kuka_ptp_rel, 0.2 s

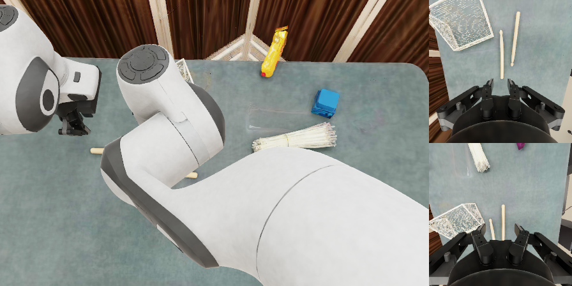R joints 15 13 21 -120 -9 133 89, 477 78 190, 4 -2 -100, -100 4 -4, 70. L joints 4 4 1 -131 -2 136 48, 527 294 192, 2 -2 -100, -100 -5 -2, 36. Camera 221 -18 852, 38 1 -92, 6 -100 2

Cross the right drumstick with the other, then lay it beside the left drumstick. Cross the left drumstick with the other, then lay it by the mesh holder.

R: PTP_REL {A1 0.04, A2 0.12, A3 -0.02, A4 0.09, A5 -0.17, A6 -0.05, A7 0.08}
R: GRIP(70.3)
L: PTP_REL {A1 -0.01, A2 -0.16, A3 -0.01, A4 -0.22, A5 -0.03, A6 0.30, A7 0.03}
L: GRIP(36.4)
